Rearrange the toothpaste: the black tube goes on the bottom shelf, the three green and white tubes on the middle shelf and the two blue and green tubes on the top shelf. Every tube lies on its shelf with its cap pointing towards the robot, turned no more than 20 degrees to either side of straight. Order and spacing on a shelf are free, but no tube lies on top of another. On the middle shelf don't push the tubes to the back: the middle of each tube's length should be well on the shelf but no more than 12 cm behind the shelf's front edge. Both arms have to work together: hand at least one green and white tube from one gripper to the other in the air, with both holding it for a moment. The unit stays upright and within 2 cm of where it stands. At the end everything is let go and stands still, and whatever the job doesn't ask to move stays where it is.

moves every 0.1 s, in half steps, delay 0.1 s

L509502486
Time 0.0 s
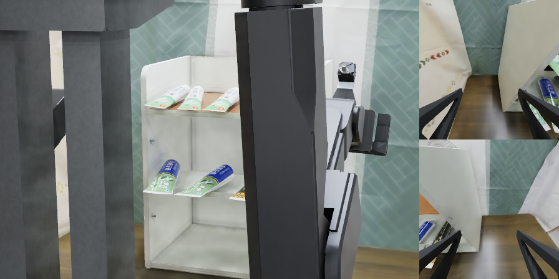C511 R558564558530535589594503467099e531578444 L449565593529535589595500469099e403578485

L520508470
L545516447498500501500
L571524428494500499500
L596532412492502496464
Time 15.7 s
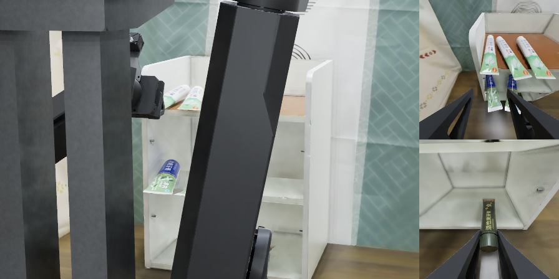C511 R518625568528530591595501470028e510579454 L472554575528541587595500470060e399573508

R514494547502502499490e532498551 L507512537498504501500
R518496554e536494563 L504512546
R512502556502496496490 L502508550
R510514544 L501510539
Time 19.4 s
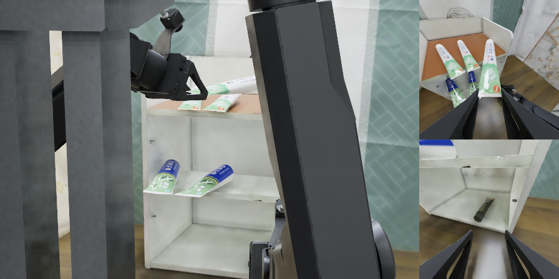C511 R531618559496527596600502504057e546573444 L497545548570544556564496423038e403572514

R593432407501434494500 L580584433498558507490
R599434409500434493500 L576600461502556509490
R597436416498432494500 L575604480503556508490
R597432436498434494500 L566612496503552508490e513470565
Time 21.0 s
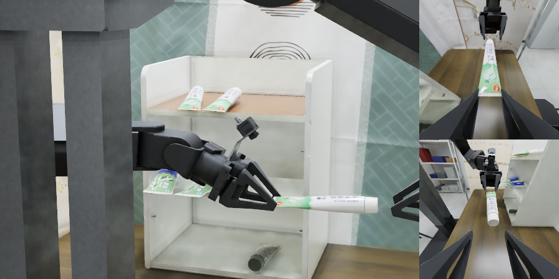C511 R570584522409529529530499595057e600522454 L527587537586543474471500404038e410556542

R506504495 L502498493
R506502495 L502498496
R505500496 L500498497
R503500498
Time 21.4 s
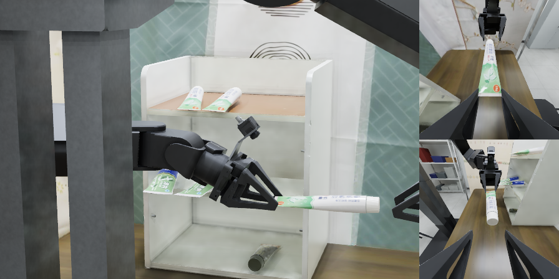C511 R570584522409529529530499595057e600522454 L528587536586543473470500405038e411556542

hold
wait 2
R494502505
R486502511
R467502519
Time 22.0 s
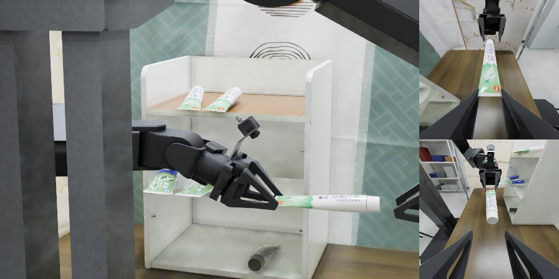C511 R571584522409530529531500595057e600522454 L528587536586543473470500405038e411556542

R455500526
R440498527502496506500
R425500523502494506500
R430502517502496506500
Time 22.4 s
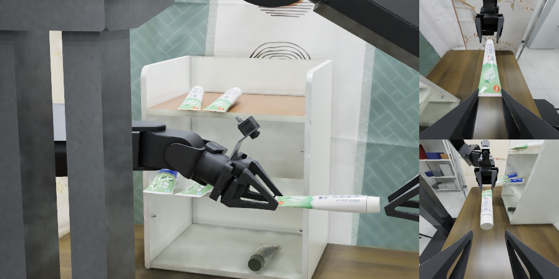C511 R567584526411533531532500595057e599524454 L528587536586543473470500405038e411556542

R442502508502496506500
R460504502502496506500
R468500501502498506500
R477502499
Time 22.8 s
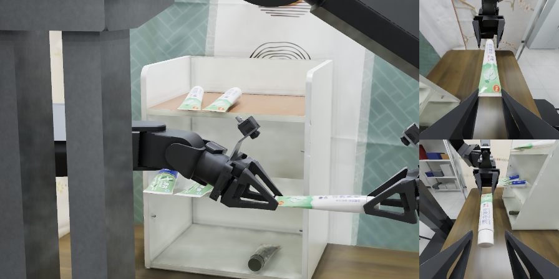C511 R561585528410532530532500595057e598527455 L528587536586543473470500405038e411556542

R479502498502498506500e499502506
R479504498501496504500e499502506
R484506495
R491496504503498500460
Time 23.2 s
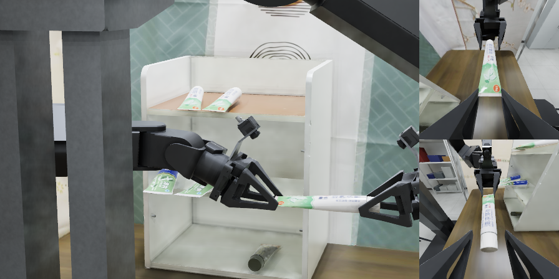C511 R559586527410531529531502595057e598527455 L528587536586543473470500405038e411556542

R492496506502500503460
R492496503502500503460
R494500502501500502474
R496500501501500502474
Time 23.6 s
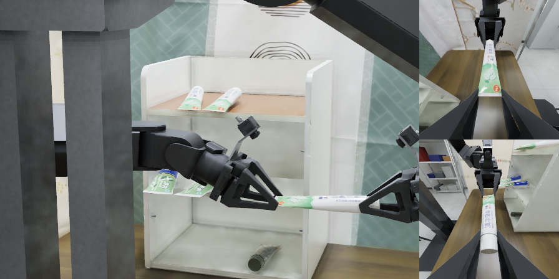C511 R558585527409531529531501595027e598527455 L528587536586543473470500405038e411556542

R495498504501500502474
R496500501
R496500501
R496500501
R497498502
R497498502
R497498502
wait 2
L502500499499500498522
L502500499499500498522
L502500499500500500520
R510506493
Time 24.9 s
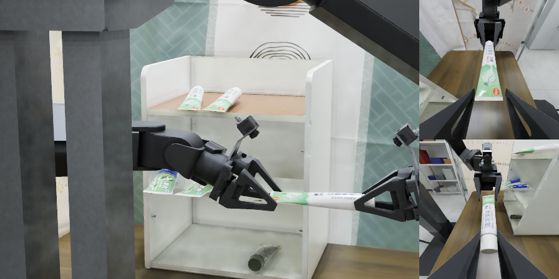C511 R557584528409528530531500595027e597528455 L528587536587542473470500405054e411556542

R517504493496500495490
R512504493
R509504496
R510502497 L493500500
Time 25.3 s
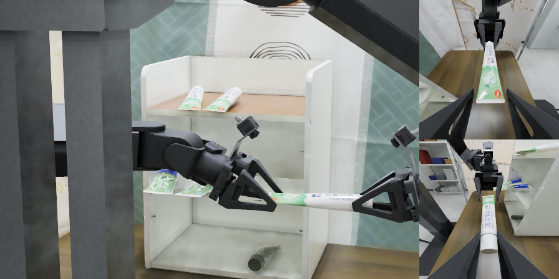C511 R556585528408528529530500595027e597528456 L528587536586542473470500405058e410556542

R510502497 L485500503
R513498498 L470502510
R513498498 L459504518
R511492502500508497490 L463516530500482503500
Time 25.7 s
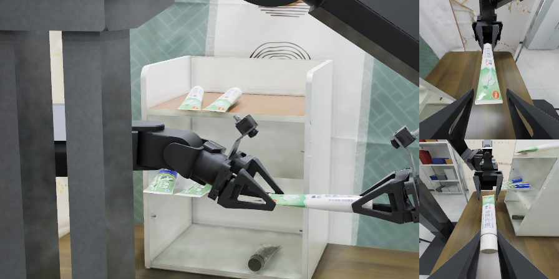C511 R556585528408528528529501596027e597528455 L526586535586542471468500405058e409556541

R508488507499514498490 L478522534500468503500
R493482515501528502490 L486520518498458501500
R475490516500538503490 L483518517500450500500
R457492522501548504490e484526427 L470510517499440496460
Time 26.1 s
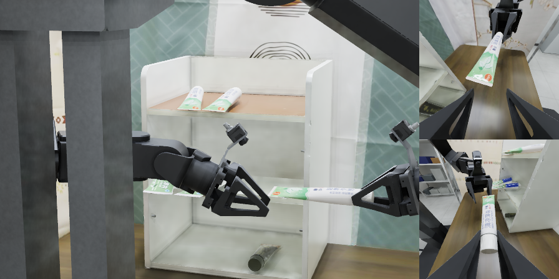C511 R556583532414530542544501590027e596530450 L523591541590543494493500400058e404561533

R445492533502554503490e477530432 L461504519499436496460
R431490534501556502490 L447500516498432494460
R421486541504562505490 L445492520500430493476e494548370
R402484550508562507490 L439488518498430491494
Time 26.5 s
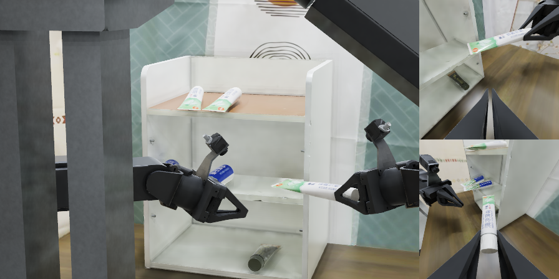C511 R553584540439533572576500565027e593535438 L515594546584543533535502406006e398570516

R392482555507564510490 L431488521498428491500
R406484557507566510490 L421490524502430493500
R414484559509566508490 L419492525502434493500
R429494552506560508490 L419492522502440496500
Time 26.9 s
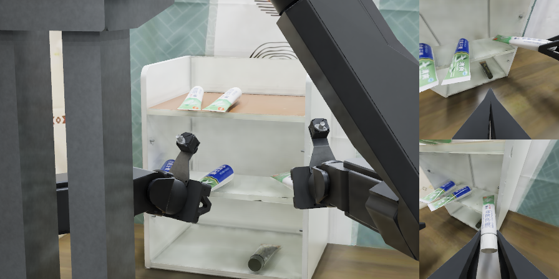C511 R540585552482532593598497520027e572558434 L500593551558539571577501436000e400577491

R429504545503552510490 L419492525502444496500
R450514537499544506490 L428492523504452495500
R462520536498536507490e384538548 L434494521503458498500
R480516527497520502490 L446496515503470500500
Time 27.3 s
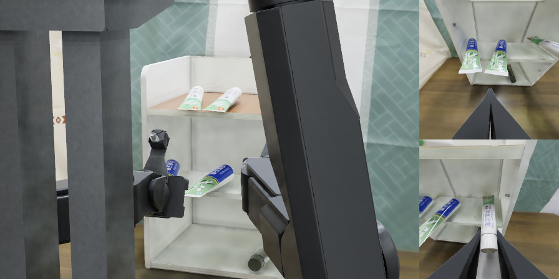C511 R529585561523529593597499476027e541575444 L482591556524535591597500475000e406578477

R491504522500508503490 L455496513503478500500
R505496514 L473498507501490502500
R509496508 L489500506
R508496507 L497498502
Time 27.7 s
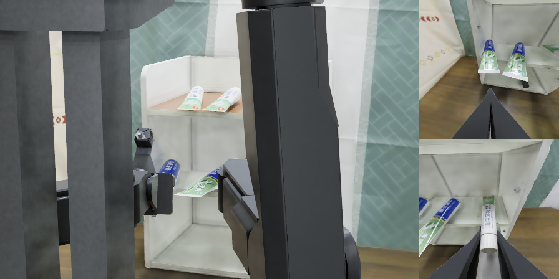C511 R526587563528531591595501470027e533578447 L475591558512534593599500487000e408578474

R508494507 L497498502
R508494507 L497498502
R506494505 L497498502
R505496504 L497498502
L497498502
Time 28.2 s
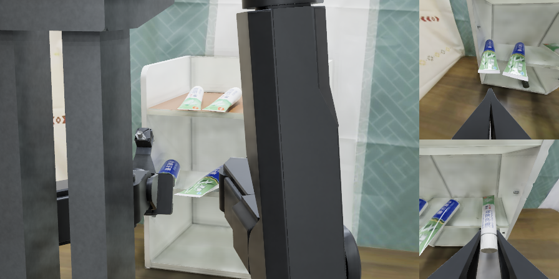C511 R526586564528531591595501470027e533578448 L475590558512534593599500487000e407578474

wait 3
R503500508 L498502504
R503500515 L498502507
R510500530498500501490 L500506520
R511502539497502502490 L499506533
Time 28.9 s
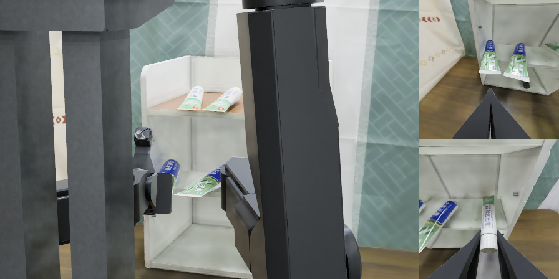C511 R528586565529530591595500469027e533578449 L474590558512534593599500487000e407578474

R513504548497502502490 L502504543
R505508551495500504490 L503504548
R503516545495500504490 L505506544
R503518538 L502508540
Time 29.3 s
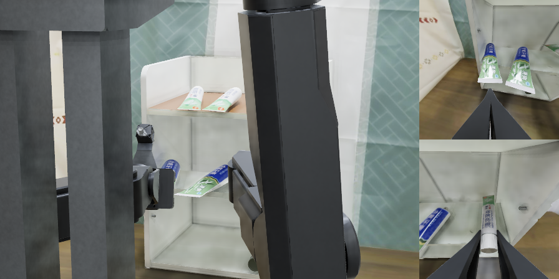C511 R531586574530532590595499468027e535577457 L475590564512533594599499487000e409579478

R497524522 L504506542
R493524510496500505490 L504506546
R492520503 L504504549e504498552
R490512503 L504506549e502498550
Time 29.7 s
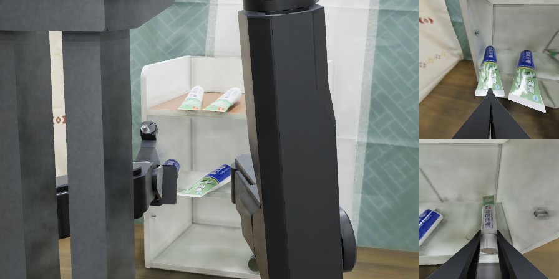C511 R533590578531534589595499467027e535577462 L476590572512534593599499487000e410579485

R490506503 L500506537
R488506501 L495510524
R490506500 L493512510
R490506500 L493508510
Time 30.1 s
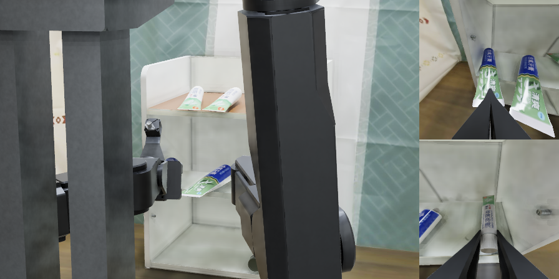C511 R533590579531534589594499467027e535577462 L478590577512533593599499487000e412579489

R490506500500498503516 L490506493
R494506499498498501516 L487506475
R496506498498500501515 L484506445
L485508422
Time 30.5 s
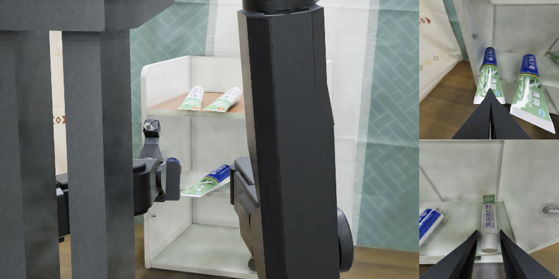C511 R532591579530535589595500468039e534577462 L476590575511533594599499488000e411579487

L498508420497512502500
L508502430497520502500
L521496457497528502540
L531500475494536502540
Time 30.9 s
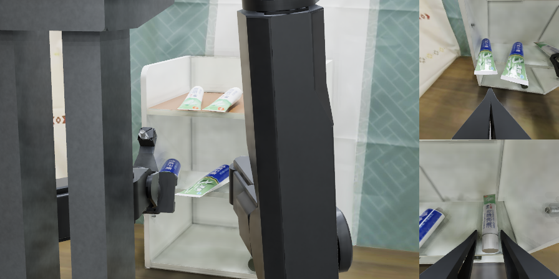C511 R532591579530535589595500468041e534577462 L477591560519536591598500480004e405578479

L534500489494538502540
L531494502496536505540
L525492507500526503531
L518492507501518502517
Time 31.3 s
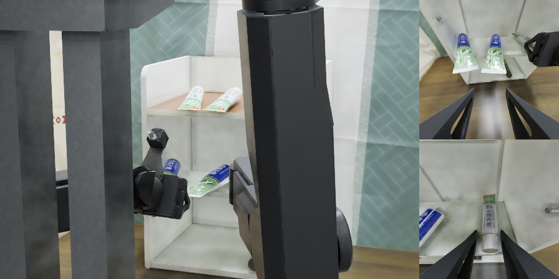C511 R532591579530535589595500468041e534577462 L484593557538542582591499458055e399577484

L508500501500510503500
L501498504
L498498504
L498500504
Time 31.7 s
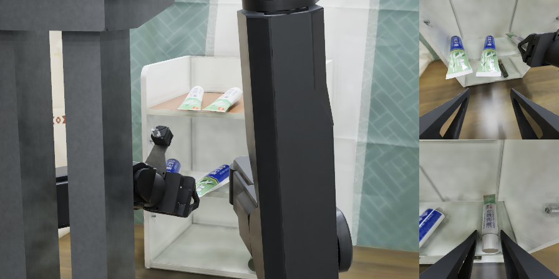C511 R532591579530535589595500468041e534577462 L486592557544542580588499452072e397576487

L498500504
L498500504
hold
hold
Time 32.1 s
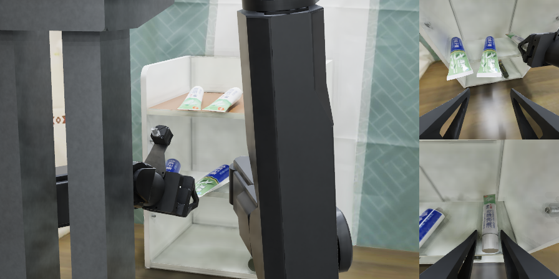C511 R532591579530535589595500468041e534577462 L486591557544542580587500451072e397576488

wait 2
L501502504
L504504509
L509508523500496500500
L515510534
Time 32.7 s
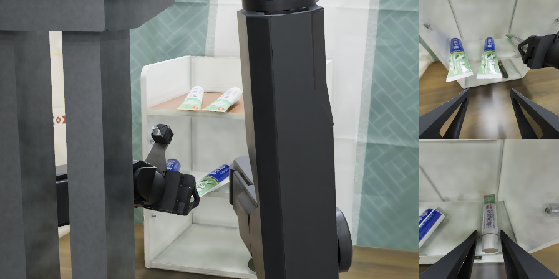C511 R532591579530535589595500468041e534577462 L486591558544542579587500451072e397576489

L522512541
L528504544
L525502534
L519502523
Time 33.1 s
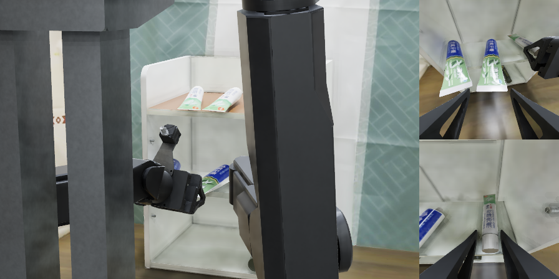C511 R532591579530535589595500468041e534577462 L489592566543541580588501452072e400576495

L513504510
L511502504
L508502501
L510502500
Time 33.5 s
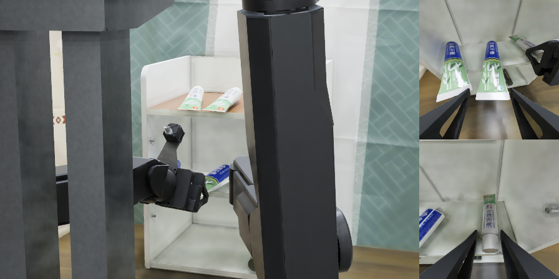C511 R532591579530535589595500468041e534577462 L490593568543542580588502452072e402576497

L508502501
L508500501
L507500500
hold
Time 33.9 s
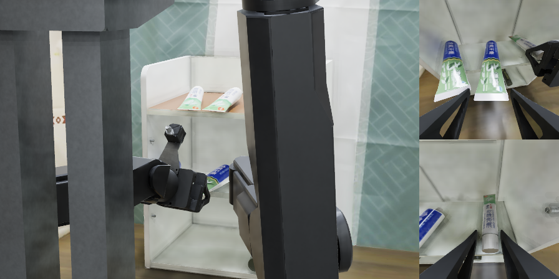C511 R532591579530535589595500468041e534577462 L491593568543542580588501452072e403576497

L500500500500498500460
L500500500500498500460
L502500499500500500460
L500500500500500500460
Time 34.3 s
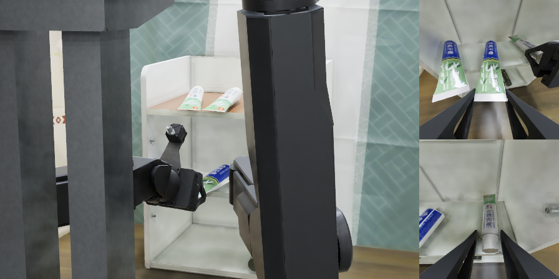C511 R532591579530535589595500468041e534577462 L492593568543542580588500453050e403577496

L499500498500500500460
L499500498500500500460
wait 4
R497498490 L500496500
R495498479 L500490500
R488502460 L499480496
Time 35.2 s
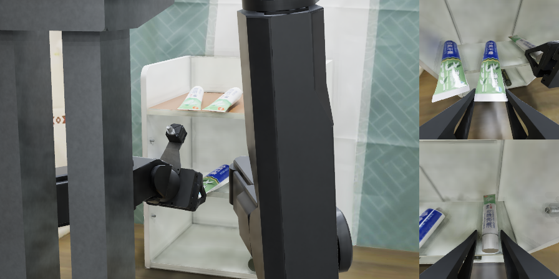C511 R532591579530535589595500468041e534577462 L492593568543542580588500453050e403577496

R480502443 L499468488500502500490
R475502439 L505450466500512497490
R481500444499496498500 L510438446499520496490
R504504448502488496523 L515442427500532497490
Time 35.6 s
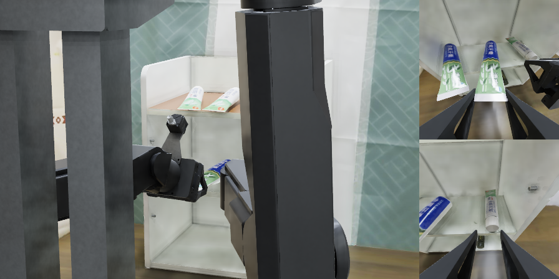C511 R528591570529535589595502468041e533578454 L493587565546544577586498450050e403576496

R522512446503480498523 L517450423500538500490
R545520437500474497514 L528456420498544501490
R556516434499470496500 L541456418499548498490
R568510430501464494500 L553464426500552500490
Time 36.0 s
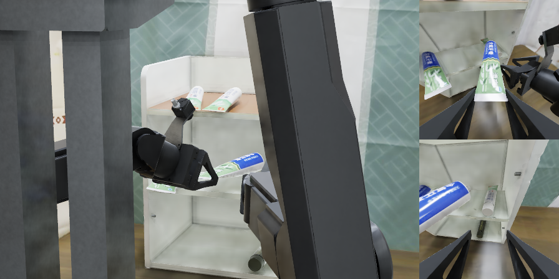C511 R530593561514533593599503484062e544574443 L499580548565547560569496428050e397575499

R572508429504460495500 L559470442503554500490
R579508425501454494500 L561490462504556502490
R577512423498450494500 L561508472504560502490e514474587
R585512423497450492500 L555532494508558504490e518466596
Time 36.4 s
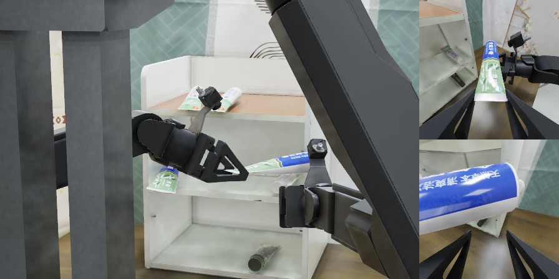C511 R538592550486529595599504513062e565562431 L511574535583546532539493408050e397572509

R587520423495450494500 L550544508505556504490
R586514434497450492500 L540548518506554505490
R582508447495450494500 L532548526507552502490
R578500460496452491500 L522550533506542501490
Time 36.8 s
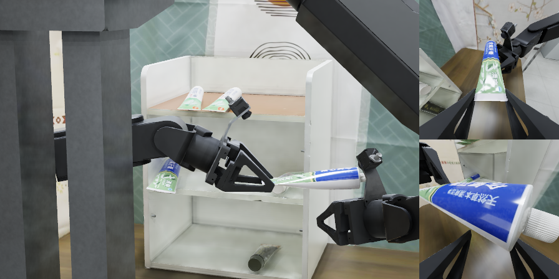C511 R550592533446527579583503556062e587541430 L525578531590542490490498401050e405564530

R575498464496456491500 L519552539506534501490
R567492473497460492500 L512536526501518502490
R559488479497462492500 L510518513
R552482486498466494500 L503504500
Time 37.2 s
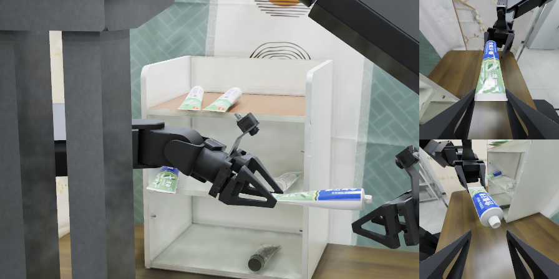C511 R559591524422530555558501581062e595530439 L527586537586543473470500404050e410556541

R548478492498468494500 L503500498
R540476498497472492500 L504498495
R536474501498478494500 L504498495
R525476504500484493500 L504498495
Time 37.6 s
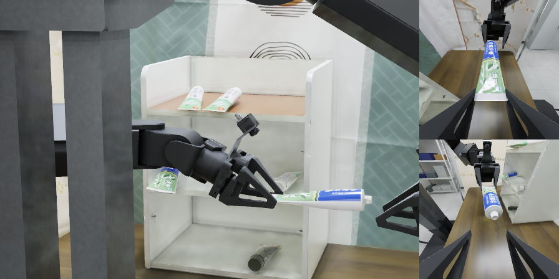C511 R565587522412532535537500593062e599525449 L528586537586543473470499404050e410556541

R520478507497490492500 L503498498
R515482507498496494500
R512484509
R508492501
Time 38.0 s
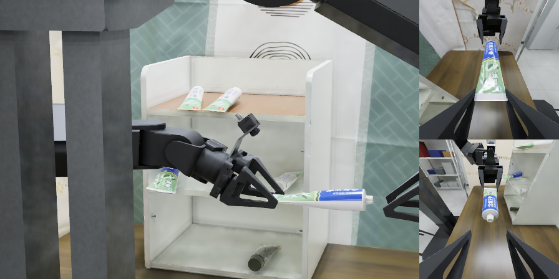C511 R567584523411535528530500595062e600522453 L528586536586542473470499405050e411556541

R508492501
R508492501
R510492503
R511492502
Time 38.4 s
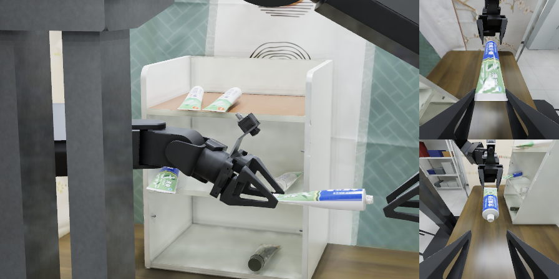C511 R567584523411535528530501595062e600522453 L528586536586542473470499405050e411556542

R511492502
R508494501
R505494504
R501496504
R501498502
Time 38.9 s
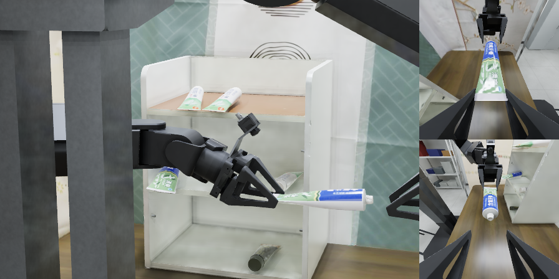C511 R568584523411536529531500595062e600521452 L528586536586542473470500405050e411556542

R501498502
hold
R492500503
R485498506500500497500
R468496511499500496500
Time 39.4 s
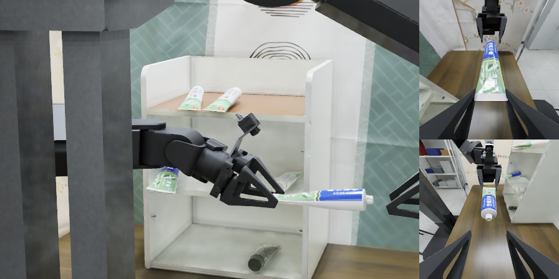C511 R568583524412537530532500595062e600521452 L528586536586542473470500405050e411556542

R448498511
R436504508
R428514503497498502500
R426514507496496505500
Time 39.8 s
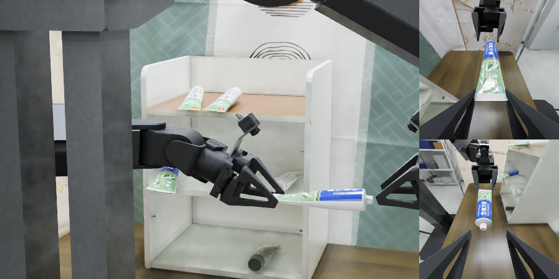C511 R564581528415541532534498594062e600523451 L528586536586542473470500405050e411556542

R434510504499496506500e493518510
R454510502499498506500e497504510
R468516487496494501500
R482510496
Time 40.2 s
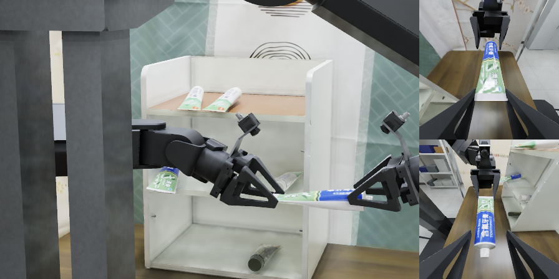C511 R555582529414539532534499594062e599526452 L528586536586542473470500405050e411556542

R484502499
R486504498
R488502497
R488502497500496503460
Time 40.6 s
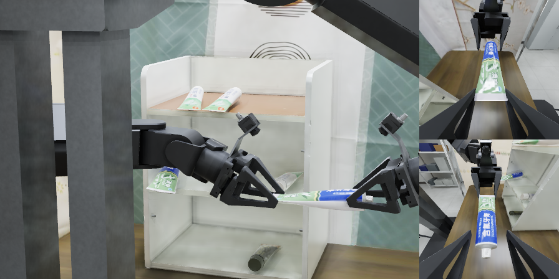C511 R555582529414540531534500594062e599526452 L528586536586542473470500405050e411556542

R486504498500496503460
R492506499498498501460
R497504500500500500465
R496502501500500500466
